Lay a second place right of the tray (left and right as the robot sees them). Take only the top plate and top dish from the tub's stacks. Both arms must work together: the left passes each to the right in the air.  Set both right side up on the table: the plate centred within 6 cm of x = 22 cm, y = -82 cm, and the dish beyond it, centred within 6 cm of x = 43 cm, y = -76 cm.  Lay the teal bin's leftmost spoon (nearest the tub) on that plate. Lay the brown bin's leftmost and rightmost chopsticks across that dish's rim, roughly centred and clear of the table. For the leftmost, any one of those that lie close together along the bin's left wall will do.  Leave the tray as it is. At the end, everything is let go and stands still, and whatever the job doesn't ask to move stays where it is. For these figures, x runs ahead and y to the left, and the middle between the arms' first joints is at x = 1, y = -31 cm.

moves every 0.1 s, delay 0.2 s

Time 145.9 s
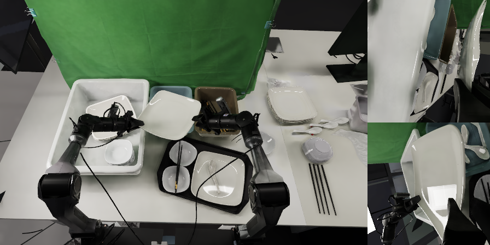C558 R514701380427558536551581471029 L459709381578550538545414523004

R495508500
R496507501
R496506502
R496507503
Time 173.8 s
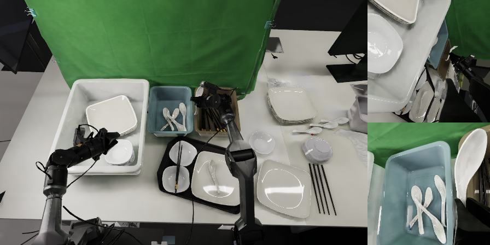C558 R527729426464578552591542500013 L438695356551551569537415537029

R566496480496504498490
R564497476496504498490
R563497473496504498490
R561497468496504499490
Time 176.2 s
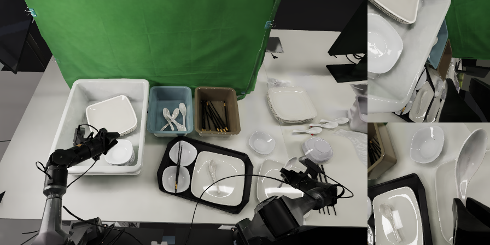C558 R612734331487581557581542458013 L438695356551551569537415537029

R519539484
R511525492
R501513497
R496506500500500503490
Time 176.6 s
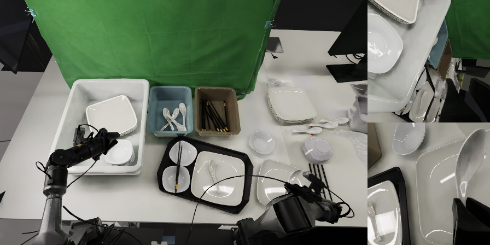C558 R620745324488581558581542459013 L438695356551551569537415537029

R495504501500500503490
R495504501500501503490
R495504501500501503490
R495503501500501503490
R495502501
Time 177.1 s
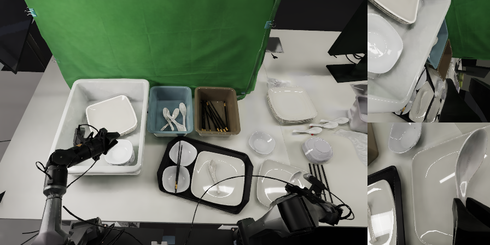C558 R620746324488581558581542459013 L438695356551551569537415537029

R496501501
R498501501
hold
hold
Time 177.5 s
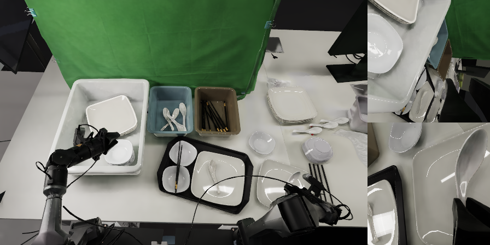C558 R619746324487580558580543458013 L438695356551551569537415537029

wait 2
R499508501
R499517503
R499523504501499500490
R501524504
R501521502
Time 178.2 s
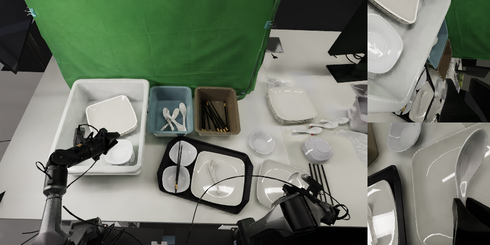C558 R618751325486580558579545458013 L438695356551551569537415537029

R502518501
R502510500
R501505500
R500501500500499498514
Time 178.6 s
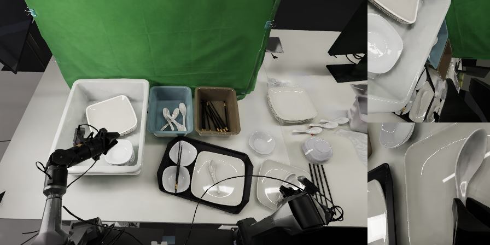C558 R618757326486580559579545458013 L438695356551551569537415537029

R500501500500499499514
R500500500500499499510
hold
hold
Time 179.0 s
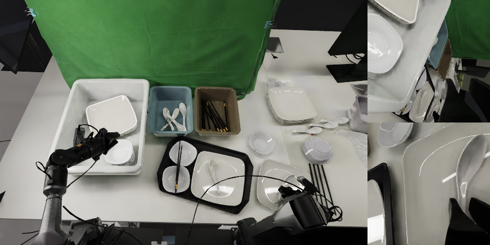C558 R618757326486580559579545458025 L438695356551551569537415537029

hold
hold
hold
R501491499
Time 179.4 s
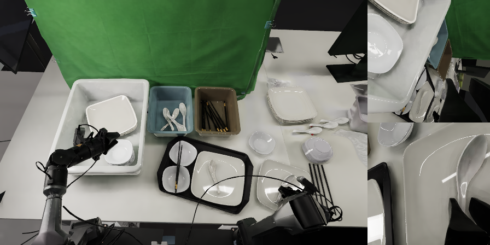C558 R618757326486580559579544459025 L438695356551551569537415537029

R501482498
R501472497
R501465496
R501465495
R501467495
R500478496
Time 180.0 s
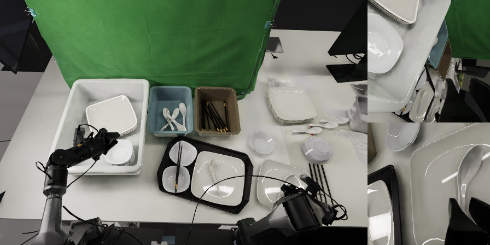C558 R618748325486580559580544459025 L438695356551551569537415537029

R500488497
R501494498
R502495498
R502495498
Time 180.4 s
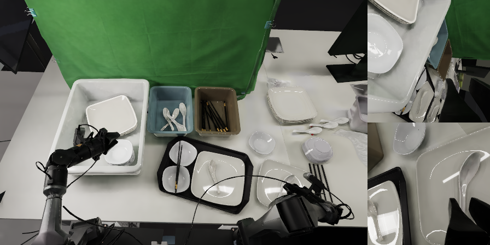C558 R618744325486579559579545459025 L438695356551551569537415537029

R501495498
R501496498
R501498499
hold
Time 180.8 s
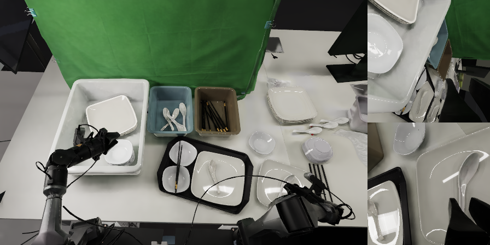C558 R618743325486580559579545459025 L438695356551551569537415537029

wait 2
R496488508
R491476515
R482462525498499500500
R473454531497498501500
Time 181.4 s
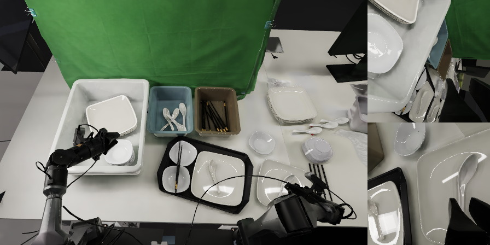C558 R618740326487580559580544458025 L438695356551551569537415537029

R471464534491494500500
R471477533485491498500
R480495531481490495500
R487506529481489492500
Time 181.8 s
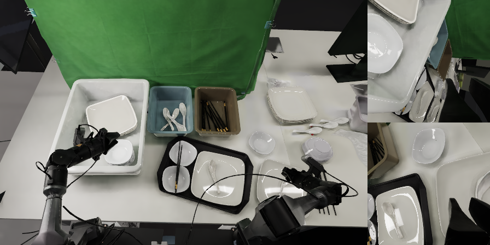C558 R610727338484585551583539461025 L438695356551551569537415537029

R493514531481490490500
R495517534482490487500
R494515540485490484495
R492512545488490482495
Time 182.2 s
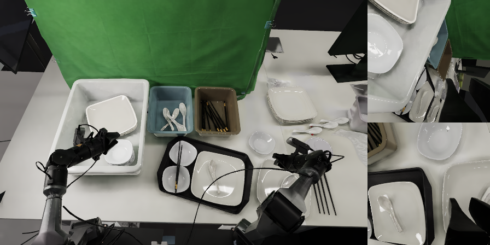C558 R605728348487595529592522467025 L438695356551551569537415537029

R488509553493490479500
R484506559496490478500
R476503563500490478500
R470501564503490478500
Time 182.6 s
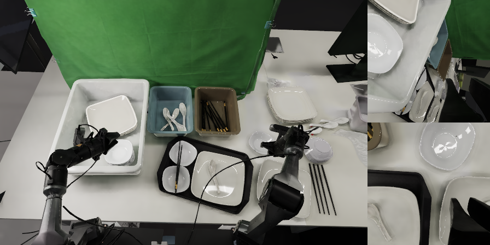C558 R600731363505599515598498479021 L438695356551551569537415537029

R464499562507490480495
R460497560509490482495
R455495557511490484500
R451495556511490486500
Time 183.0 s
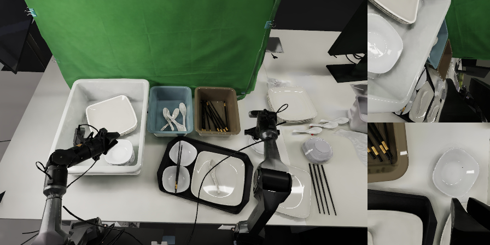C558 R589730382526595520597476490017 L438695356551551569537415537029

R447497554512491488500
R446499553512491490500
R448507552510493493500
R450514554507494495500
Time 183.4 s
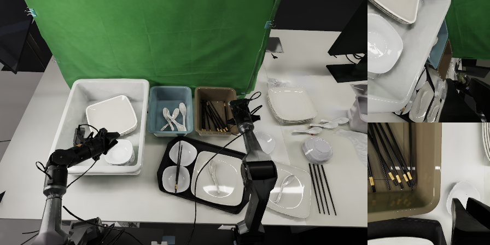C558 R573728400537587533592462497017 L438695356551551569537415537029

R460521546504497497500
R469526535
R483520519
R492512509
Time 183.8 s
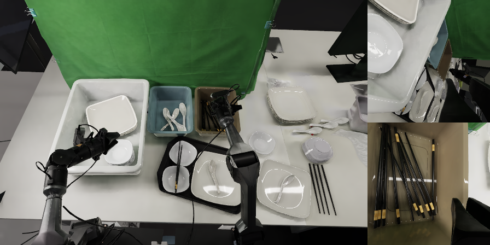C558 R559733416538583541591459499017 L438695356551551569537415537029

R497505504
R498502503
R498503503
R497503503
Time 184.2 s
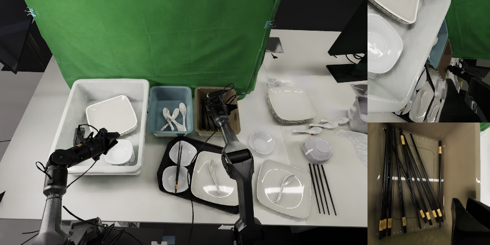C558 R558736417539583540591458498017 L438695356551551569537415537029

R497503502
R497502502
R498501502
hold
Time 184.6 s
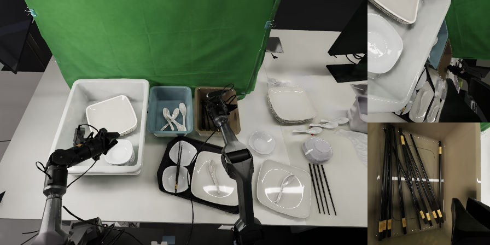C558 R558736418539583540591458498017 L438695356551551569537415537029

hold
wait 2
R502511505
R504522509499500499500
R507534512498501499500
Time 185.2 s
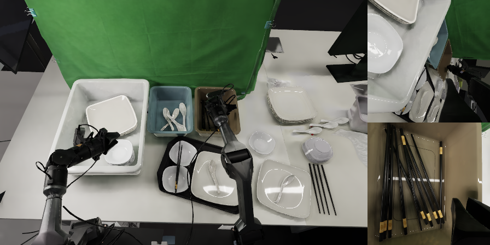C558 R557737418539583541591458499017 L438695356551551569537415537029

R511540513498502498500
R512537513498503498500
R511530513
R509517509
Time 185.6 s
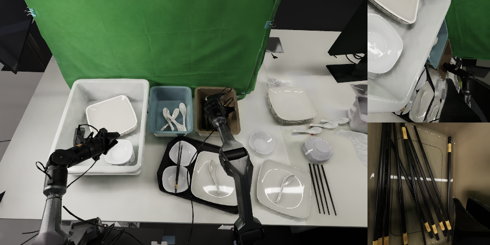C558 R559749422541583538590456500017 L438695356551551569537415537029

R509512506
R509511507
R507508506
R508508505
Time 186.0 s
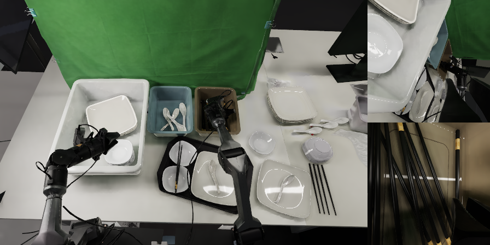C558 R561755425542583537589455499017 L438695356551551569537415537029

R508508505
R507506504
R507506503
R506506503
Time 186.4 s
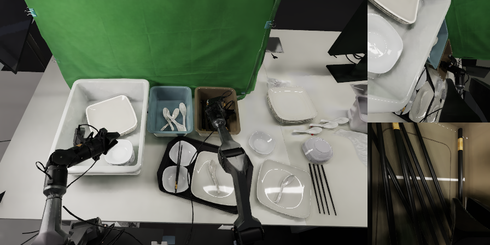C558 R562758426542583537590456498017 L438695356551551569537415537029

R506506504
R506507503
R506508502
R505507501
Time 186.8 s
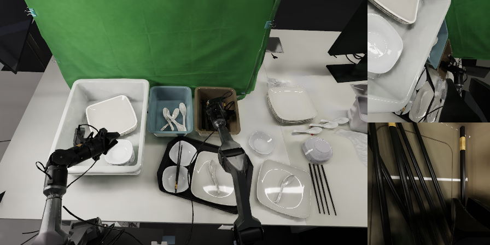C558 R563760427542583538590456498017 L438695356551551569537415537029

R504506500
R504506499
R504507498
R504506498
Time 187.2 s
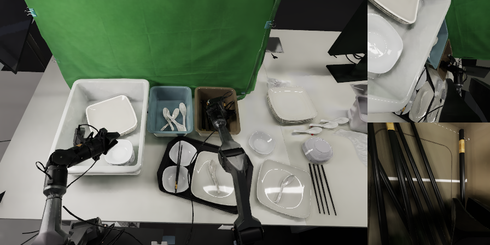C558 R563760428542582539590456498017 L438695356551551569537415537029

R504507498
R504506498
R504506498
R504506498
R503505497
R502505497
R502505497
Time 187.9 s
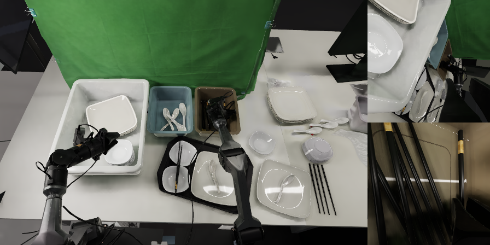C558 R564760428542582539590456498017 L438695356551551569537415537029

R501505497
R501505497
R501504497
R501504497
R501504497
R501504498
R501504498
R501503499
R500503499
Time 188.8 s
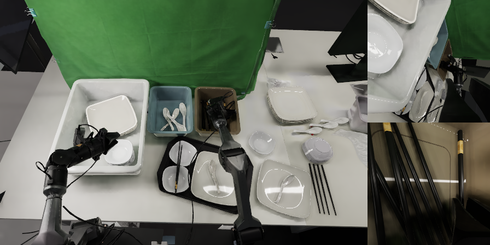C558 R564760428542582539590456498017 L438695356551551569537415537029

R500503499
R500503499
R500503499
R500502499
R500502499
R500502499
R500502499
R500502499
R500502499
R500502499
R500502499499500500495
R500502499499500500495
R500502499499500500494
R500501499499501500495
R500501500500500500495
R500500500500500500495
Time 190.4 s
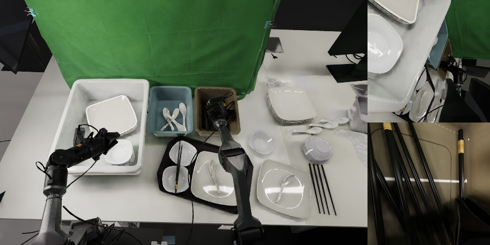C558 R564761428542582539590456498007 L438695356551551569537415537029

R500500500500500500495
R500500499500500500495
R500500500500500500506
hold
hold
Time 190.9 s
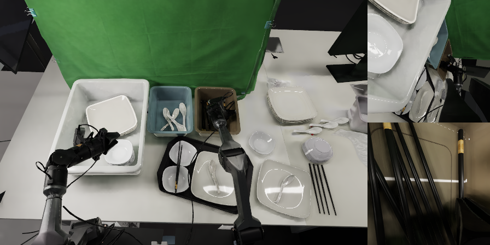C558 R564761428542582539590456498006 L438695356551551569537415537029

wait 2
R500492501501500500500
R499485502503500500500
R499476503504500501500
R498468504506500501500
R497456506508500502500
R495444508510500502500
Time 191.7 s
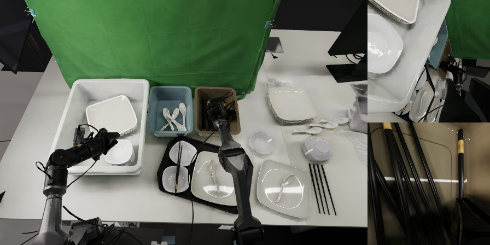C558 R564761428542582539590456498006 L438695356551551569537415537029

R492429509514499503500
R489415512517498503500
R489422513517498503500
R487421513517497503500
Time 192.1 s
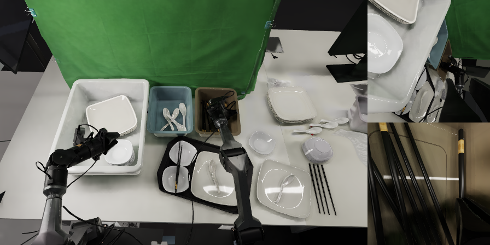C558 R565755427542582538590456496006 L438695356551551569537415537029

R486418511518497503500
R487426511517497503500
R486427510517497503500
R486430509516496503500
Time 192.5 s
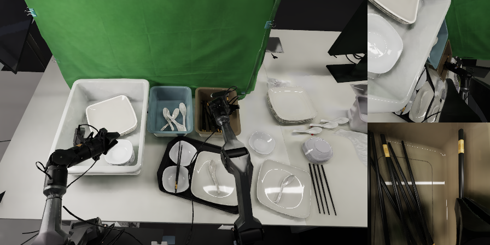C558 R565744428541580544590458493006 L438695356551551569537415537029

R486438508515496503500
R487444508513497502500
R487451508512497502500
R487455508512497502500
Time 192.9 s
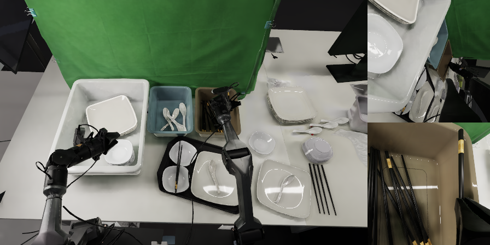C558 R564737428540578547591459491006 L438695356551551569537415537029

R488457508511497502500
R488457508511497502500
R489461507510497501500
R493472505508498501500
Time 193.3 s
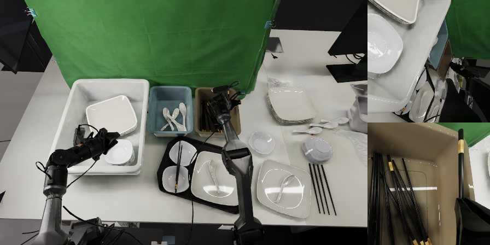C558 R563733429539577550591460490006 L438695356551551569537415537029

R497485504505499501500
R500496502
R502501500
R502502500
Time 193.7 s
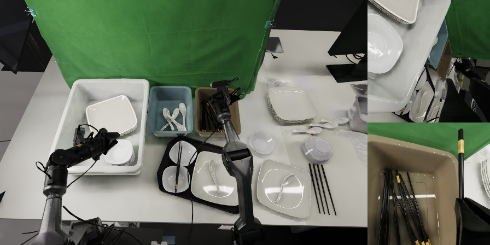C558 R560726430537574556592462490006 L438695356551551569537415537029

R502502500
R502502499
R502502499
hold
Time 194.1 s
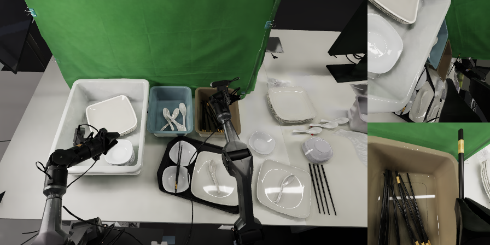C558 R560726430537574556592462490006 L438695356551551569537415537029

hold
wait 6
R509500497498501501500
R519499494497503503500
R535499485496506506500
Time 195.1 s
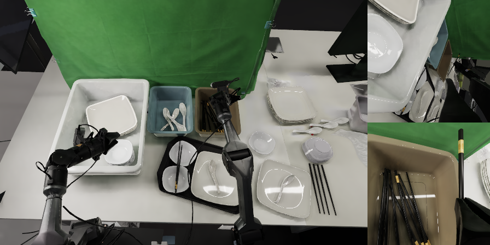C558 R561726430538574556592461489006 L438695356551551569537415537029

R546501477494509509500
R552501471494511511500
R552500469494511512500
R549500465495511513500
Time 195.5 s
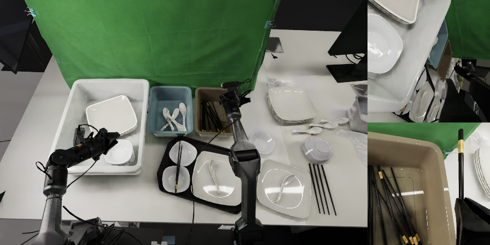C558 R576725423538579548593468481006 L438695356551551569537415537029

R545500462495511514500
R542500458496511515500
R539500456497511515500
R535502453498512516500
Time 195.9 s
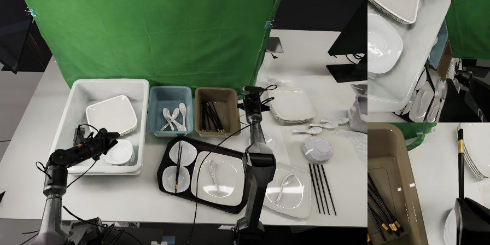C558 R594724410533586539592480467006 L438695356551551569537415537029

R533503453499513516500
R526516459500511514500
R520529466500509512500
R510542480501505508500
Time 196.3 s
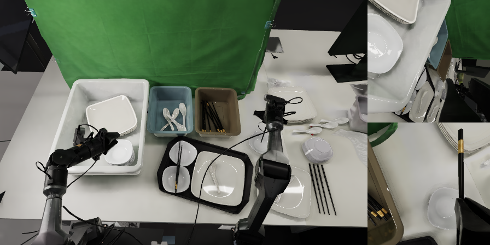C558 R607724393524591533588494452006 L438695356551551569537415537029

R503549490501501505500
R498543497
R497536499
R498523501
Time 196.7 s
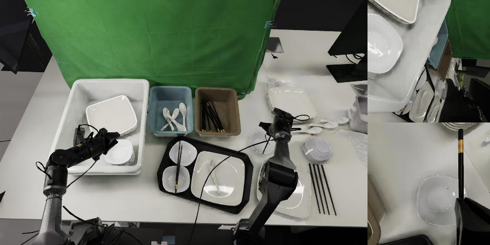C558 R611738386521592532586499448006 L438695356551551569537415537029

R498515501
R497510501
R497508501
R497508501
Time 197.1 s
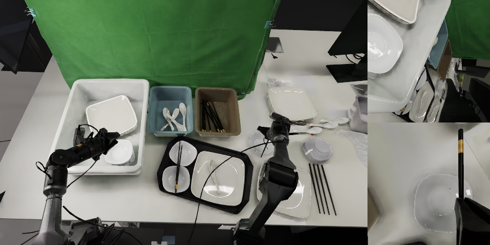C558 R611742386521592534586499449006 L438695356551551569537415537029

R497508501
R497507501
R498504500
hold
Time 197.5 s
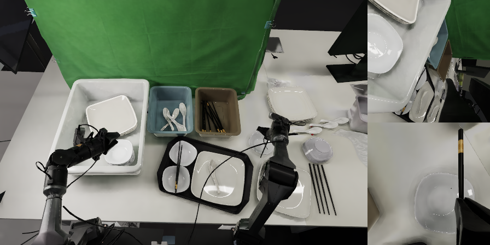C558 R610744386520592533586500449006 L438695356551551569537415537029

hold
hold
R498507501
R497514502501500499500
R495519502
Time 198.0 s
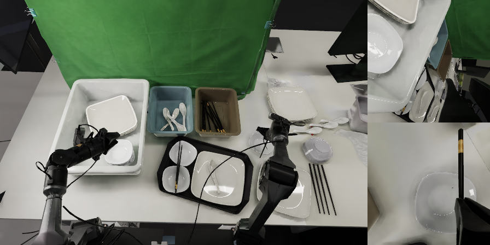C558 R610744386519592533586500449006 L438695356551551569537415537029

R495521502
R497517502
R499513501
R499510501
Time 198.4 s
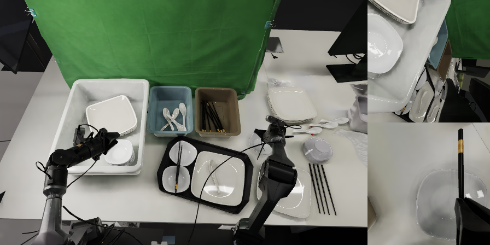C558 R608751387519592534586501449006 L438695356551551569537415537029

R500509500
R500506500
R500503500
R500501500500500499514
